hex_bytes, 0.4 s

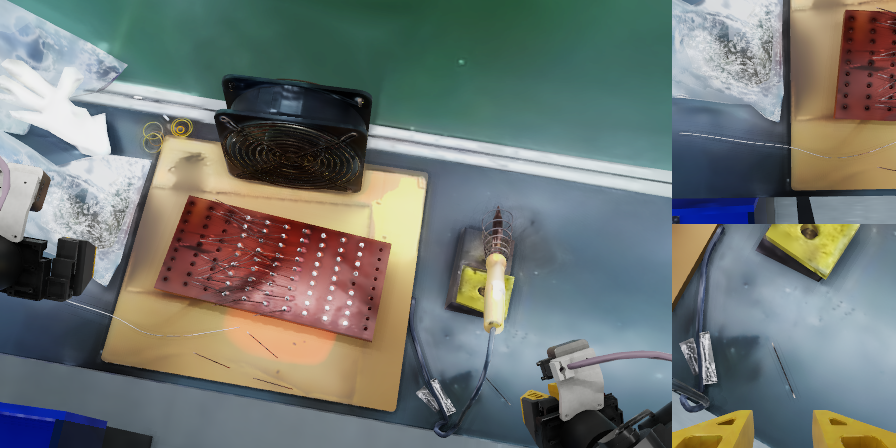R 257 936 95, -24 81 54, 95 8 30, 22. L -336 794 242, 7 90 44, 98 1 -18, 94. Camera 1102, 0 95 32, 100 0 0

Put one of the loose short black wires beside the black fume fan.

5E18399B692B88468AC7D800800800800800800000
